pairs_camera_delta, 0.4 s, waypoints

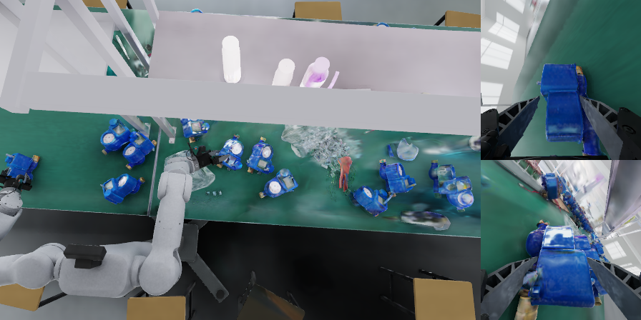R -82 -33 1377, 87 -29 40, 47 26 -84, 82. L -1107 60 1349, -40 -61 68, 58 41 70, 70. Camera 1433, 0 -20 -98

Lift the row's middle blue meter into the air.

R: position x=+5 y=+1 z=+1 rotation rx=-0.2 ry=+0.3 rz=-0.3 grip=-51 | L: position x=+0 y=+7 z=+5 rotation rx=-1.1 ry=+0.2 rz=-0.1 grip=+1
